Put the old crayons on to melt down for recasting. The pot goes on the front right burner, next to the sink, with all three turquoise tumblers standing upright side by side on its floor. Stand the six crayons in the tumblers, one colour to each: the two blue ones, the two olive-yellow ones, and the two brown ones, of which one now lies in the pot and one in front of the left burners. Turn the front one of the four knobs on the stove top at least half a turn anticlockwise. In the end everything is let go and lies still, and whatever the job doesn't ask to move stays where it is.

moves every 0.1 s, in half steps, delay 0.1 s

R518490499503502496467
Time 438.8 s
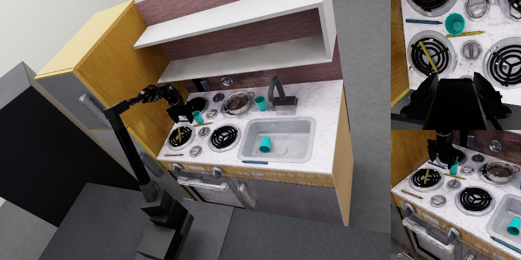C539 R408659443490599507407489535056

R541482496505508493468
R585488500518508485481
R624496508530506476500
R644518525532512472500
R647536542532516472500
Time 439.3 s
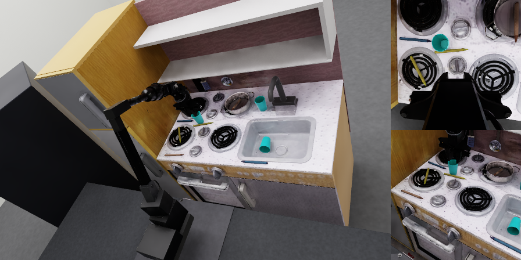C539 R421656448501597524406493534024

R622550566532516476500
R599564583528516478500
R570564575514510486500
R548562562501506496500
R533550535496506499500
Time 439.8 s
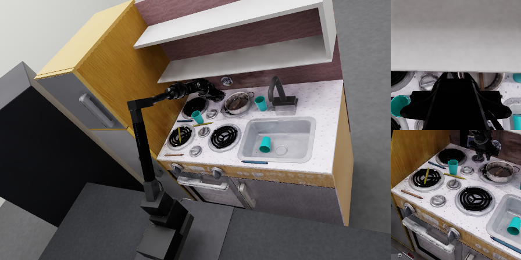C539 R443665467521586546409500541024

R524538514494504501500
R516526498494502501500
R515516494
R513512492
R515510492
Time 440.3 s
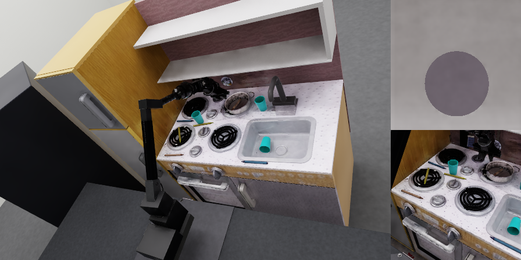C539 R445670472521586546409500542024

R513510492
R513510492
R511508494
R509504495
R504502499
hold
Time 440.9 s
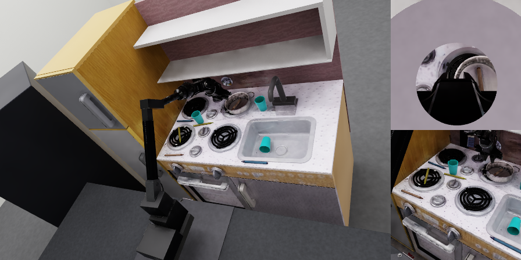C539 R447671471522587545410500543024

hold
hold
R492514503
R481530503500496500500
R483540504
R488540502
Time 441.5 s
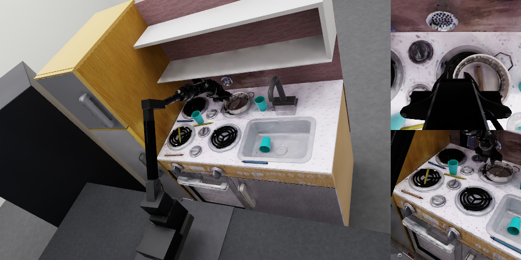C539 R447674471522587544410501543024

R492530499
R492522501
R493510503502500500476
R493504503502500500476
R493500505502498500489
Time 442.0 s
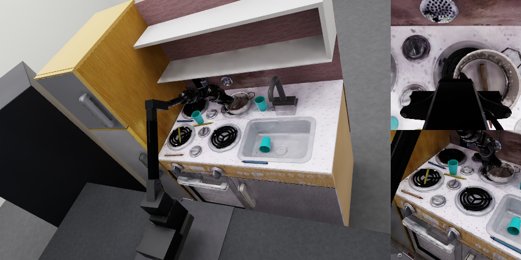C539 R447678471522587544410502543009

R493502503502500500494
R494502501502500500494
R493502503502500500494
R492476497
R489450490
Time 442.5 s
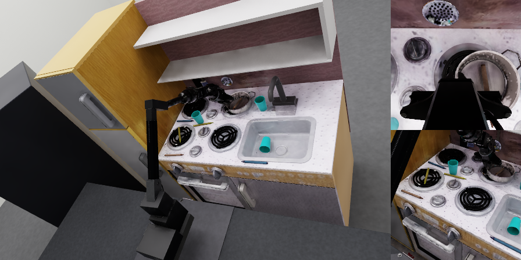C539 R447678471523586545409502542006

R479434465502512502494
R467422447504522501494
R464426442502534498494
R461442448503542496494
R459462448503544496495
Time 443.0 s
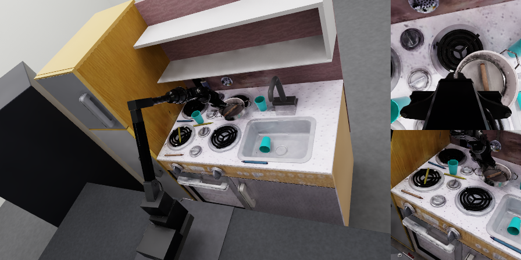C539 R442670458530589536423500564006

R457478445501544496495
R459496448501542494495
R461510452505540493495
R470518469501524494495
R482520487496508497495
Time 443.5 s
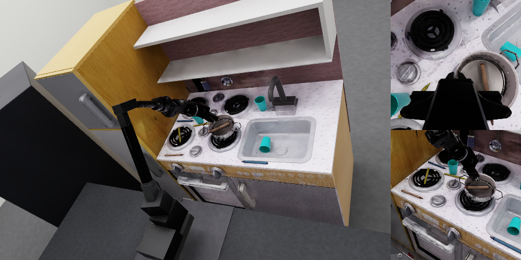C539 R435672445544588521457500590006

R492510497
hold
hold
R500494502
R500494502
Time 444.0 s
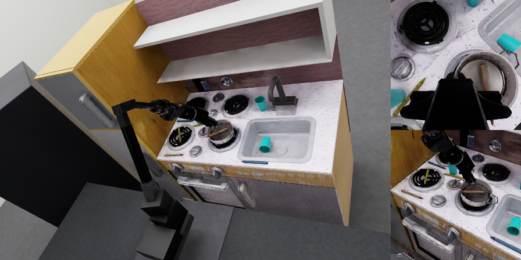C539 R433674443544588518459501591006

R500496502
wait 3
R499506508504502501495
R498510514508506501495
R498512516510504503495
R496514512504498501495
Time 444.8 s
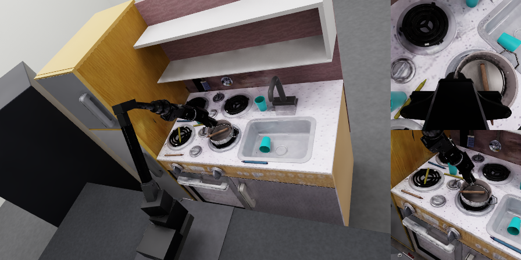C539 R433674444545587519462500593006

R497514508500494500495
R499516506500494500495
R499510506
R497508506500496502495
R497512504
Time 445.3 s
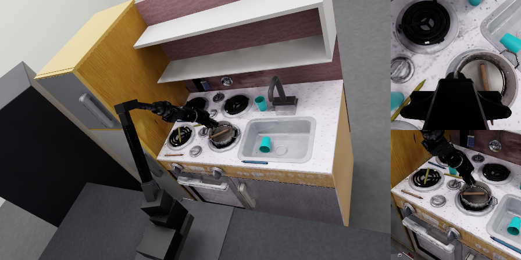C539 R433677444546586519460501592006

R497510506502498502515
R497510504502498502515
R497508504500498502511
R497504504
R497504504
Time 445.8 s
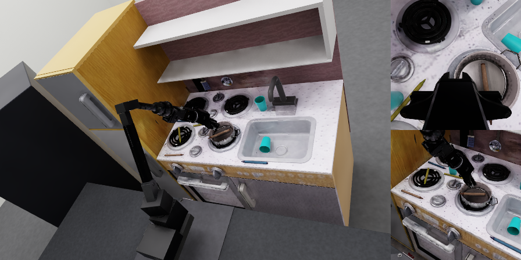C539 R433677444546586520459501591019

R498506502
R497504504
R498502502
hold
hold
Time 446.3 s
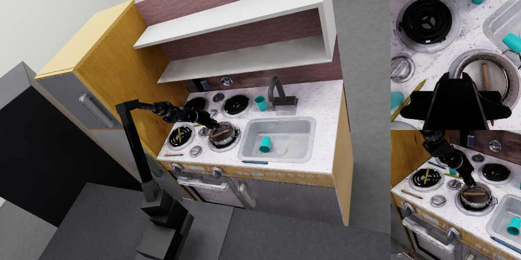C539 R433678445546587520459501591019

hold
R500480498
R499460496498500500500
R502436502495502503500
R504410513497502510500
R473424545489494523536
R441446568481488534536
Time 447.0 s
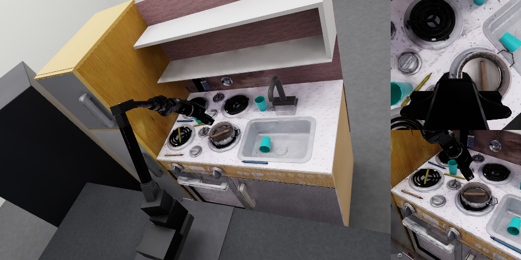C539 R430669446537592514456504590026

R429476583480484540522
R428502580476482541500
R443532560479484533500
R461548543484490524500
R479544517488494514500
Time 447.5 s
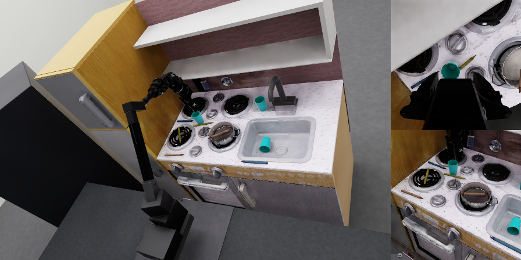C539 R415663464505600503444500583055

R491534505493496507500
R497516495493498503500
R499504496
hold
R499498496
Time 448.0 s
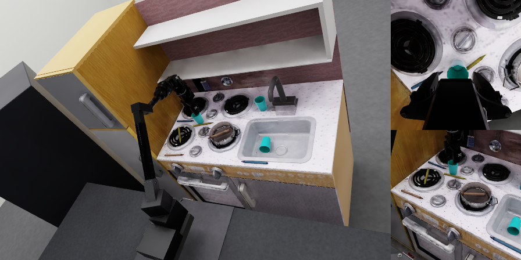C539 R413668466500600500442500582055

R499498496
R499498496
hold
hold
R500516498
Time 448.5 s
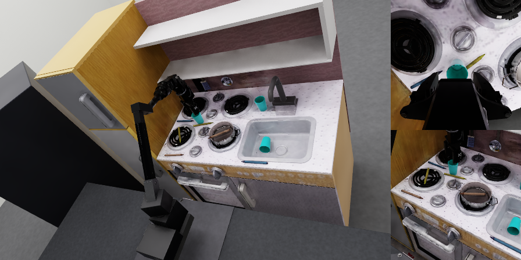C539 R413668466500600499442501582055

R501532496
R501540496
R502536502
R500530500500500500500
R500520500
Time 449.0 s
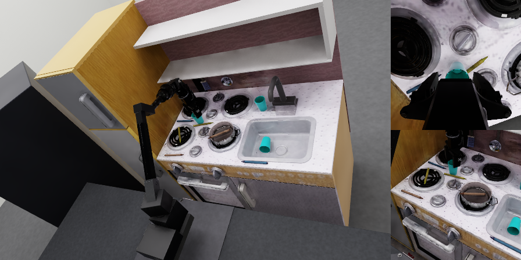C539 R413673466500600498442502581055

R502510500502500498476
R502504502502500498476
R502504500502500500487
R500504498502500500494
R502504498500500500494
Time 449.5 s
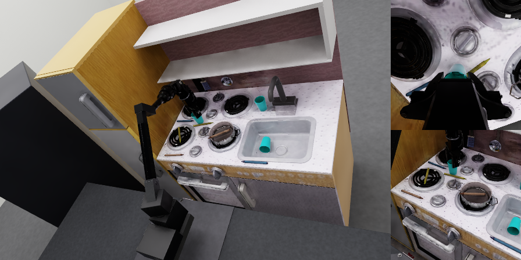C539 R413675466500600499442501581038

R502502500500502500494
R498482498500500500504
R496458497500500502500
R521436481502494502500
R550418465506486501500
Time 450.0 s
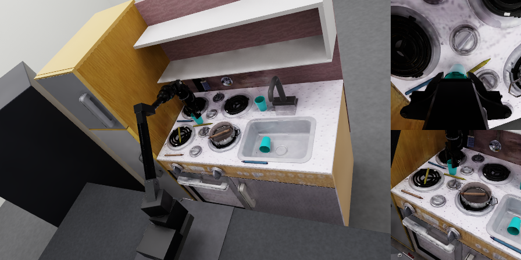C539 R413673465499600498440501580038

R573416446508482497500
R587426430507480497500
R595446419505482497500
R593460417505482497500
R579482431505486497500
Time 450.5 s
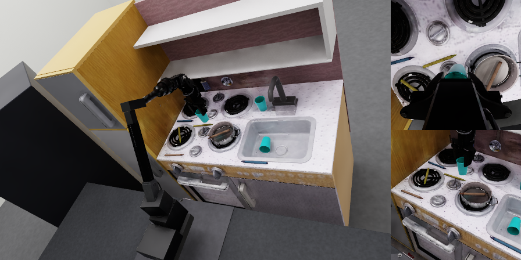C539 R425661449500600499422501562038

R567498445505494497500
R541512466500498498500
R523518481
R513508494
R509500495
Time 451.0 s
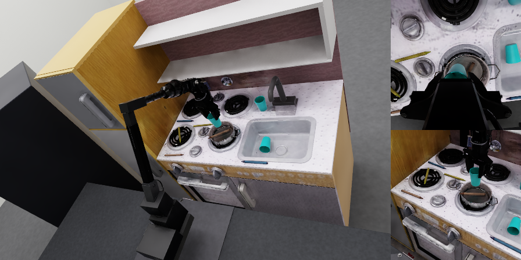C539 R435663440501600500418501557038

R508496497
R507496497
R508496497
R508496497
R506496499
R504498501
hold
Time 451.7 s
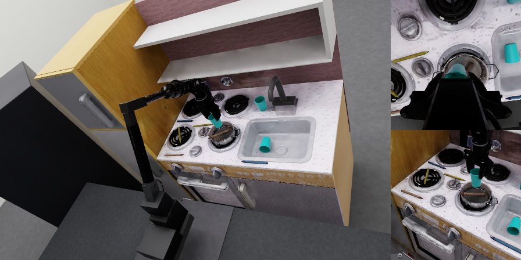C539 R436663439501600500418501557038

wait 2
R500512500503496507500
R500522500507494509500
R504522499507498507500
R503524492501502506500
R501522494499504504500
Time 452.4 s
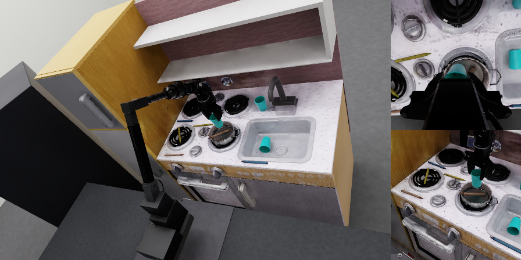C539 R436665440498600505416495554038

R500522498499504504500
R498524498499504504500
R499518496
R497516495
R498516498
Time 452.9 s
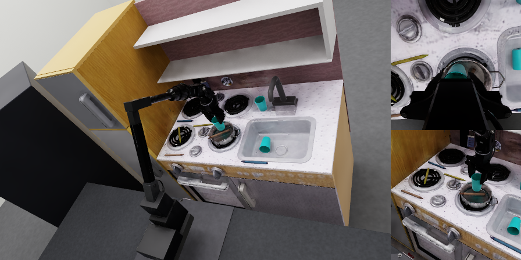C539 R437669440496600506417493556038

R498514498498502502514
R496510497498502502509
R498506498
R498506498
R498506498
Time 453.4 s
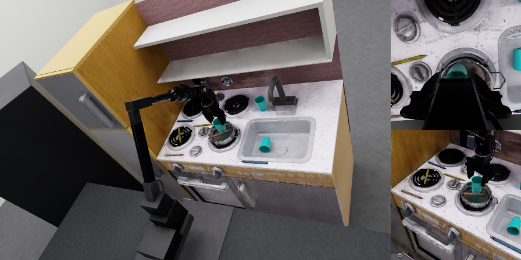C539 R437670440496600506417493556047

R498506498
R498504498
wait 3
R499476504
R501450508502498500500
R494428497503510490500
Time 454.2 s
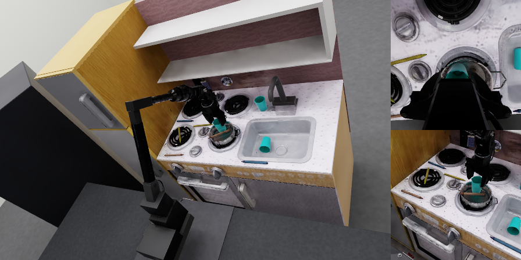C539 R436670439495600504417493556047

R486414488503524480500
R477438478510534471500
R466478469517540468500
R463508474517534470475
R470520483514530474475
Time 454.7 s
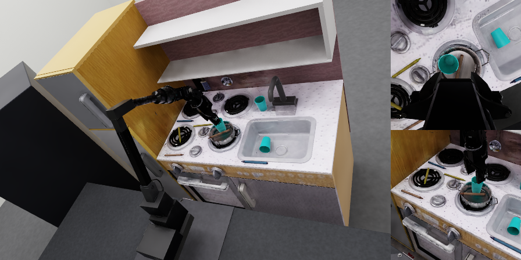C539 R435662433516598509442502581042

R475532492513526480487
R479542495511522483500
R484534498506512489500
R484528498501504494500
R490514503
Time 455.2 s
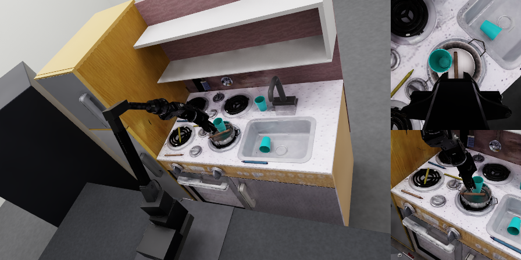C539 R433669431534593513464500593023

R491504505
R493500505
R495498503
R495498503
R495498503
R497498504
hold
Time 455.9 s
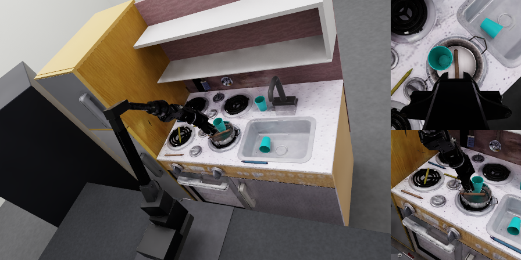C539 R432670431534593512464501593023

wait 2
R498510500
R496520497
R497528493
R499530492
R501522494
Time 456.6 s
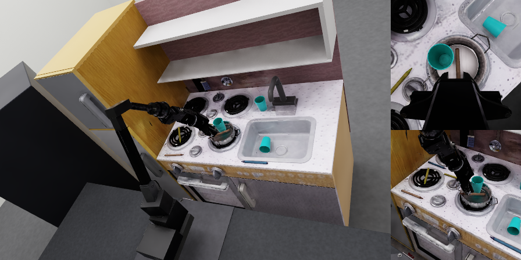C539 R432673432535593514464500593023

R501516496
R498508498498500500477
R501506496498500500477
R500502498500500500490
R500502498500500500493
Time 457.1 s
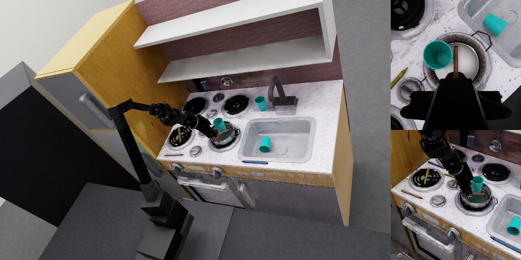C539 R432676431535593513464500593007

R498502498498500502493
R498502498498500502493
R508478501502504502493
R516452504504506503493
R525432508512518518493
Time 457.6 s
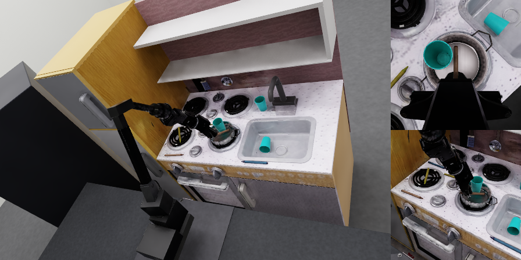C539 R431675431533593512463501593007

R531422511517526533493
R551414513520540541493
R561412513517546549493
R561420513510548554493
R561428513506550555493
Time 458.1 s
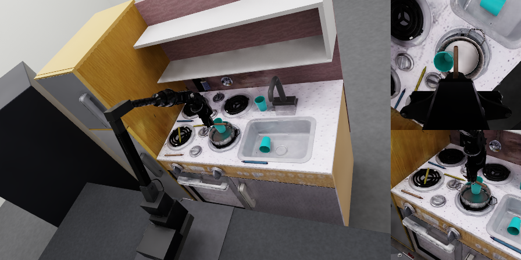C539 R434660433499599514491486599007

R536438530502550557493
R510450542496550558493
R479488543492538553494
R458518540491528547493
R467528521491516531493
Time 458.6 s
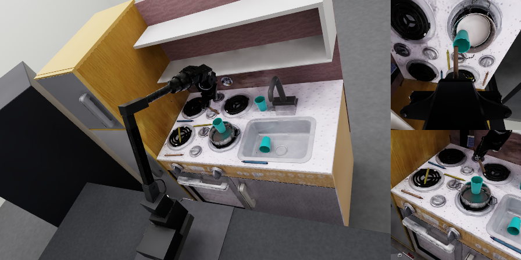C539 R436647442459589521536494593007

R487524508496506516493
R493506505499502508493
R497498504
R497494504
R497494504
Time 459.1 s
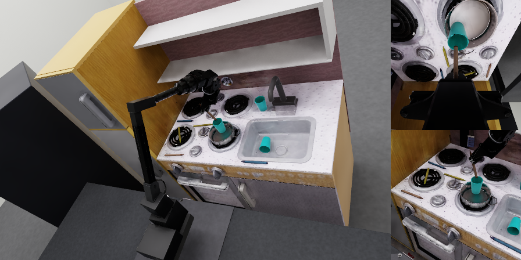C539 R434652444451585520542502591007

R497494504
R497494504
R499496504
hold
hold
hold
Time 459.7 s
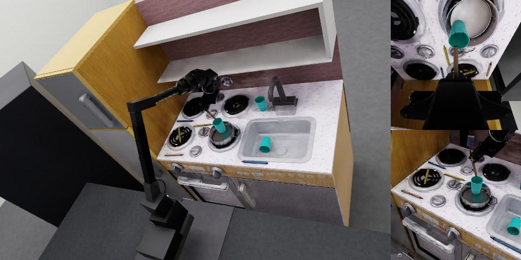C539 R433651444450584521541502591007

hold
R507518495502500498493
R514536490
R514532490
R513532492
R511534494502502498493
R509528493
